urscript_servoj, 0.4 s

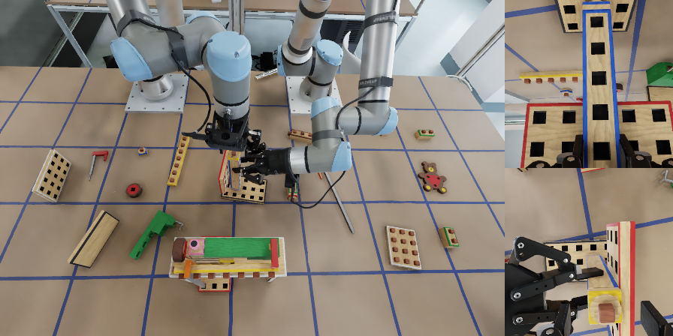R joints 115 -74 85 -102 -90 34, 494 3 248, 0 0 -100, -16 -99 0, 66. L joints -89 -110 -111 -71 28 295, 496 12 177, -16 -89 -43, 98 -18 -1, 32. Camera 869 24 809, -50 5 -87, 2 100 4
servoj([2.0056, -1.2951, 1.4920, -1.7846, -1.5778, 0.5979]) # right
rq_move(64) # right
servoj([-1.5565, -1.9151, -1.9320, -1.2438, 0.4904, 5.1414]) # left
rq_move(161) # left

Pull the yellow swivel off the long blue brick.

servoj([2.0038, -1.2912, 1.5028, -1.7997, -1.5778, 0.5987]) # right
rq_move(255) # left
